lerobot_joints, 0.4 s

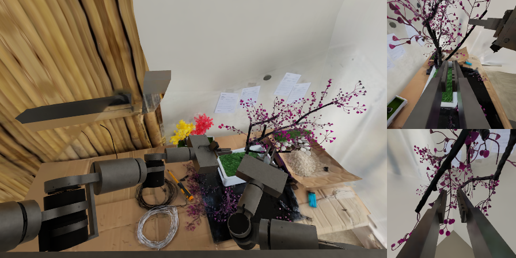R joints 117 -101 6 51 -59 -105 114, 474 -282 365, 84 -54 5, 54 84 3, 14. L joints -125 -115 165 -18 15 -26 -42, 503 -135 321, 26 -93 -27, -96 -27 1, 6. Torso joints 56. Base. Camera 77 -3 911, 68 0 -73, 0 -100 -1
{"right_j1.pos": 117.1, "right_j2.pos": -101.1, "right_j3.pos": 5.8, "right_j4.pos": 50.9, "right_j5.pos": -59.0, "right_j6.pos": -104.8, "right_j7.pos": 114.2, "right_grip.pos": 19, "left_j1.pos": -125.3, "left_j2.pos": -114.6, "left_j3.pos": 165.5, "left_j4.pos": -18.0, "left_j5.pos": 15.4, "left_j6.pos": -26.5, "left_j7.pos": -41.8, "left_grip.pos": 8, "t1.pos": 56.4, "forward.pos": 0.0, "left.pos": 0.0, "turn_left.pos": 0.0}

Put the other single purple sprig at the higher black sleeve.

{"right_j1.pos": 116.7, "right_j2.pos": -101.2, "right_j3.pos": 5.6, "right_j4.pos": 51.1, "right_j5.pos": -59.3, "right_j6.pos": -105.3, "right_j7.pos": 114.0, "right_grip.pos": 17, "left_j1.pos": -125.3, "left_j2.pos": -114.6, "left_j3.pos": 165.5, "left_j4.pos": -18.0, "left_j5.pos": 15.4, "left_j6.pos": -26.5, "left_j7.pos": -41.8, "left_grip.pos": 8, "t1.pos": 56.4, "forward.pos": 0.0, "left.pos": 0.0, "turn_left.pos": 0.0}
